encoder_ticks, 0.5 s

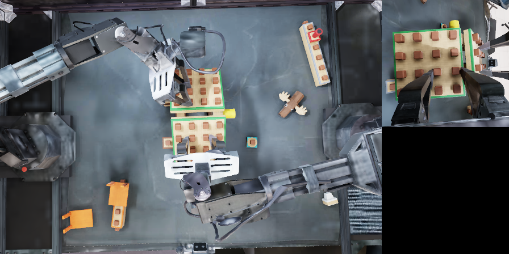R joints 12 23 -22 -29 94 -77, 5 0 204, 49 1 -87, 1 -100 -1, 46. L joints 32 6 7 -45 64 37, 110 24 211, -40 -56 -73, -87 -1 49, 45. Camera -8 15 856, 7 1 -100, -3 -100 -1
2185,2313,1797,1722,3113,1170,46,2409,2119,2130,1540,2772,2465,45

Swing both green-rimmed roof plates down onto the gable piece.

2182,2314,1800,1725,3109,1168,59,2411,2118,2133,1537,2768,2462,59
